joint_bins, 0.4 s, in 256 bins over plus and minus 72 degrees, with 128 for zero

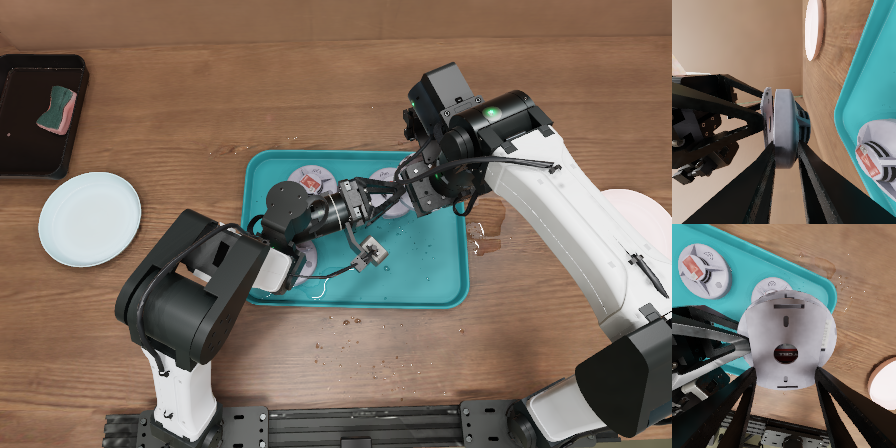R joints 24 101 89 -71 2 5, 331 -112 170, 13 2 -99, 32 -95 2, 60. L joints -28 119 40 77 45 99, 346 -60 141, 31 -95 -1, 12 5 -99, 23. Camera 63 35 809, 33 0 -94, -3 -100 -1

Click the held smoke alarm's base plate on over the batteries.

128 128 128 128 128 128 51 128 128 128 128 128 128 0
